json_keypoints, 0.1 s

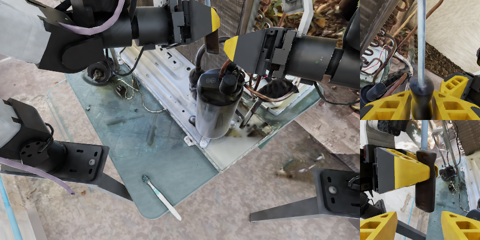R 186 -35 456, 40 89 -22, 67 -45 -59, 42. L 233 13 458, 42 -87 -26, -54 -46 70, 18. Camera -89 7 722, 44 12 -89, 13 -99 -7
{"right": {"points": [138.4, -141.3, 482.5, 165.7, -20.7, 473.6, 207.2, -48.6, 437.5]}, "left": {"points": [183.1, 117.9, 488.2, 222.8, 4.4, 470.8, 243.3, 21.9, 444.4]}}

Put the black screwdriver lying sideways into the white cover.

{"right": {"points": [137.9, -142.0, 487.6, 166.2, -21.4, 482.0, 208.9, -49.2, 445.9]}, "left": {"points": [177.5, 115.2, 504.0, 221.8, 4.4, 488.3, 233.1, 12.7, 474.1]}}
